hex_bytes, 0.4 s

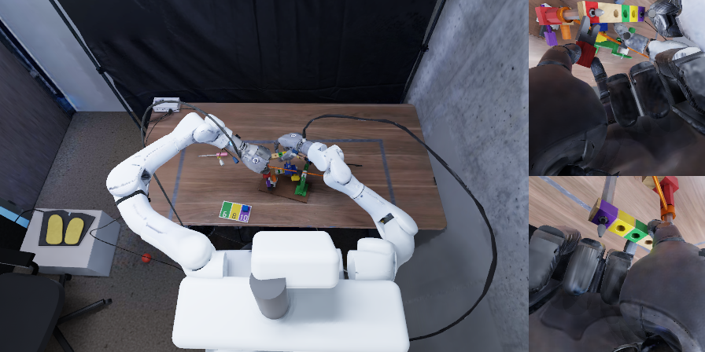R 33 1075 686, -29 96 0, 14 4 -99, 19, tips -49 -151 237, -47 -179 238, -25 -147 137, -3 -149 133, 15 -155 126. L -35 1051 625, 26 79 56, 92 -4 -38, 14, tips -67 155 224, -68 178 226, -35 153 129, -16 156 127, 5 164 120. Camera 1321, -2 88 48, 100 2 0

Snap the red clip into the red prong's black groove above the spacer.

800800800800800800FFF80080080080080080080080080080080080080080080084B80A8538037C47CDFFF800800800800800800800800800800800800800800800
